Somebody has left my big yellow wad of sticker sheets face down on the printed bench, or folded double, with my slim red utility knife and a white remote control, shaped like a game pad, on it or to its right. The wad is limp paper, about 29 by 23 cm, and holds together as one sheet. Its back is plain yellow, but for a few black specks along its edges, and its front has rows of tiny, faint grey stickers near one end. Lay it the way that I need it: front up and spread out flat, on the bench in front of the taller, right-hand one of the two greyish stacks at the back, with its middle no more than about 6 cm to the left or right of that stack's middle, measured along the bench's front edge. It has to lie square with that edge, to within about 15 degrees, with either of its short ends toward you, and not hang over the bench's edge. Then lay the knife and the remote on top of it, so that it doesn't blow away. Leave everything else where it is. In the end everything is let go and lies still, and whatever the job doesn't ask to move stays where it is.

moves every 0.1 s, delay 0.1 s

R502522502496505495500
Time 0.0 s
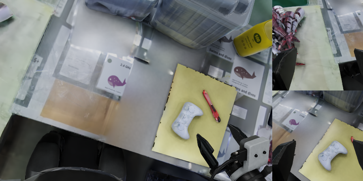C573 R579622253477559578597505525080e581617186 L443628269542559569588494453080e427623206

R503544505491510489500
R502559506487513486492
R501563504485513486492e499512502
R501559502487517490493e497504496
R500552504491520494500
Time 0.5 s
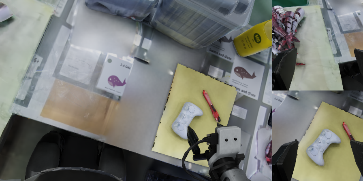C573 R582642256503570571599489507072e581624188 L443628269542559569588494453080e427623206

R498540508499529502500
R499536506504537508500
R498531505508542513500
R499528505508543513500e493529509
R497518503504527508500e497516508
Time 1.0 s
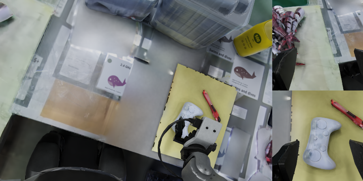C573 R584658259534570562590495456070e578629188 L443628269542559569588494453080e427623206

R496509500501511504500
R497501500
R497498501
R497498501
R497498501
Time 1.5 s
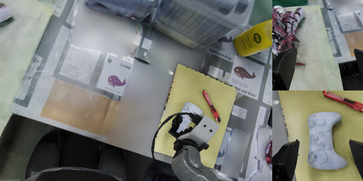C573 R584662260540572557581501441070e578632190 L443628269542559569588494453080e427623206

R497498501
R498499501
hold
hold
hold
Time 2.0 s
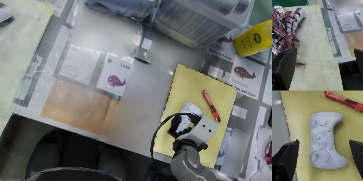C573 R583662260540572557582501442070e578633190 L443628269542559569588494453080e427623206

hold
R507508509
R513517518
R514528515
R510534507
R505527501
R503518501
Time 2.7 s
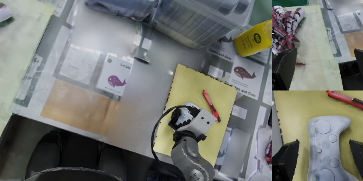C573 R586670265540571558582501442070e577637194 L443628269542559569588494453080e427623206

R501508501500500499460
R501504501500500500460
R500501501500500500460
R500500500500500500460
R500500500500500500460
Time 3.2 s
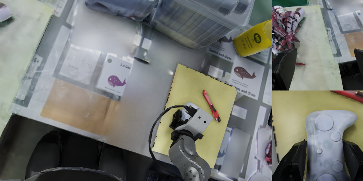C573 R587673265540571557582501442048e576638194 L443628269542559569588494453080e427623206

R500500500500500500460
R500476500
R500452500
R497458501
R496480501
